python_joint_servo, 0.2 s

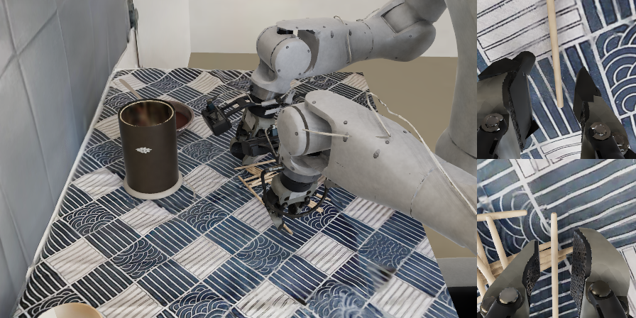R joints -69 -70 58 -96 -69 9 78, 408 -136 28, 29 13 -95, 41 -91 0, 21. L joints 64 -70 -41 -97 63 -17 -73, 334 40 27, 14 -28 -95, -90 -44 0, 24. Camera 408 778 668, 1 -82 -57, -100 -2 1
right.servo_j([-1.204, -1.217, 1.018, -1.675, -1.201, 0.154, 1.361])
right.gripper.move(0.021)
left.servo_j([1.121, -1.223, -0.712, -1.688, 1.105, -0.292, -1.274])
left.gripper.move(0.024)

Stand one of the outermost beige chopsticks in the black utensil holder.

right.servo_j([-1.181, -1.192, 0.969, -1.642, -1.167, 0.192, 1.321])
left.servo_j([1.096, -1.210, -0.667, -1.659, 1.092, -0.271, -1.237])
left.gripper.move(0.023)
